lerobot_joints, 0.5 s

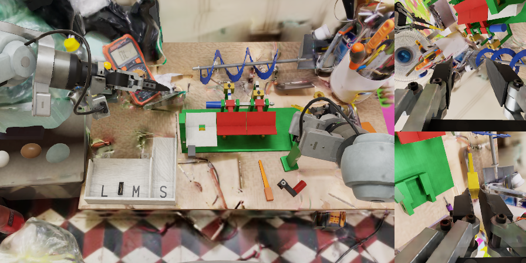R joints 18 38 -96 113 45 -42 36, 491 -204 158, 72 3 -69, 69 -19 70, 9. L joints -11 -35 72 -75 83 -29 -44, 504 130 231, 12 -87 -48, 50 48 -73, 35. Camera 103 46 844, 44 1 -90, 1 -100 -1
{"right_j1.pos": 17.7, "right_j2.pos": 37.7, "right_j3.pos": -96.2, "right_j4.pos": 112.6, "right_j5.pos": 45.4, "right_j6.pos": -42.4, "right_j7.pos": 36.0, "right_grip.pos": 10, "left_j1.pos": -10.9, "left_j2.pos": -34.9, "left_j3.pos": 71.8, "left_j4.pos": -74.6, "left_j5.pos": 83.0, "left_j6.pos": -29.2, "left_j7.pos": -44.1, "left_grip.pos": 38}

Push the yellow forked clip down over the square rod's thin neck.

{"right_j1.pos": 35.0, "right_j2.pos": 50.4, "right_j3.pos": -115.5, "right_j4.pos": 109.5, "right_j5.pos": 38.8, "right_j6.pos": -41.4, "right_j7.pos": 23.9, "right_grip.pos": 0, "left_j1.pos": -13.3, "left_j2.pos": -35.2, "left_j3.pos": 75.5, "left_j4.pos": -74.6, "left_j5.pos": 81.6, "left_j6.pos": -28.1, "left_j7.pos": -44.3, "left_grip.pos": 39}
